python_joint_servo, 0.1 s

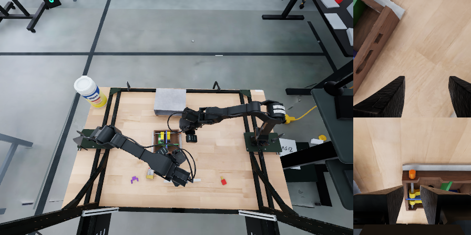R joints -8 106 69 -23 -4 -10, 49 -25 74, -2 49 -87, -100 -5 -1, 23. L joints -24 128 114 -72 -16 -61, -154 35 110, 19 -18 -97, -81 -59 -5, 33. Camera -243 14 920, 40 1 -92, 2 -100 0
right.servo_j([-0.133, 1.855, 1.197, -0.405, -0.073, -0.180])
right.gripper.move(0.023)
left.servo_j([-0.424, 2.229, 1.994, -1.258, -0.271, -1.060])
left.gripper.move(0.033)

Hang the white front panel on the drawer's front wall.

right.gripper.move(0.024)
left.servo_j([-0.448, 2.275, 2.062, -1.242, -0.239, -0.916])
left.gripper.move(0.034)
